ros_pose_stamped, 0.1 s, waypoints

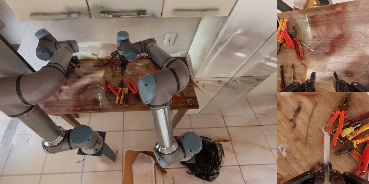R 566 141 140, -4 6 -100, -84 54 7, 10. L 506 491 204, 3 -31 -95, -9 95 -31, 40. Camera -188 -22 1047, 51 3 -86, 6 -100 0
right_pose: {position: {x: 0.5662, y: 0.1409, z: 0.1396}, orientation: {x: 0.478, y: -0.878, z: -0.037, w: 0.002}}
right_gripper: {position: 0.0102}
left_pose: {position: {x: 0.5056, y: 0.4911, z: 0.2038}, orientation: {x: -0.049, y: 0.987, z: -0.155, w: 0.006}}
left_gripper: {position: 0.0396}

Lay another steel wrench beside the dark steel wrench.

right_pose: {position: {x: 0.5788, y: 0.1407, z: 0.1426}, orientation: {x: 0.445, y: -0.895, z: -0.033, w: 0.002}}
right_gripper: {position: 0.0003}
left_pose: {position: {x: 0.5055, y: 0.4909, z: 0.2036}, orientation: {x: -0.049, y: 0.987, z: -0.153, w: 0.007}}
left_gripper: {position: 0.0395}
